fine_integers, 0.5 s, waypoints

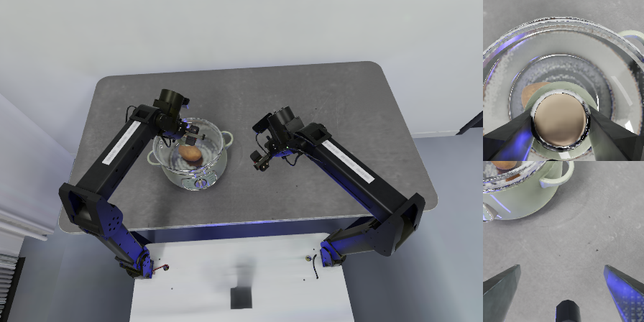R 294 -105 215, 38 35 -85, 67 -74 -1, 74. L 381 144 201, 40 -16 -90, -39 -92 0, 44. Camera -125 -25 929, 48 -1 -88, -6 -100 -2
29401,-10508,21543,-26587,-10149,-7427,7378,38149,14408,20090,29267,-5908,6586,4358

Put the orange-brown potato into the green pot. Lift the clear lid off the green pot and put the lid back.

29403,-10493,21531,-26584,-10144,-7447,7508,39150,13957,19877,29216,-5871,6751,0
